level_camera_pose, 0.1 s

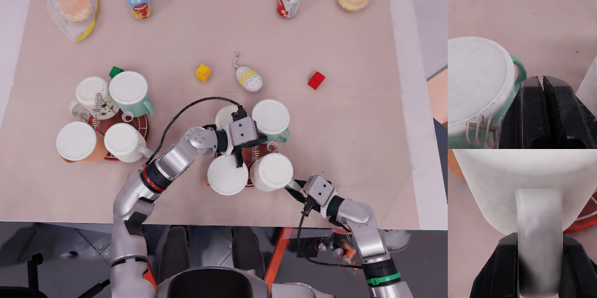R 187 746 102, -68 56 47, 56 0 83, 18. L 111 681 207, 90 39 18, 19 1 -98, 3. Camera 853, 2 97 26, 100 -2 0
R547686276432556547556500583018 L528670302590539518519501402003

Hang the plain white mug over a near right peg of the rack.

R546689275434561544556500583000 L527672302589541519520500402003
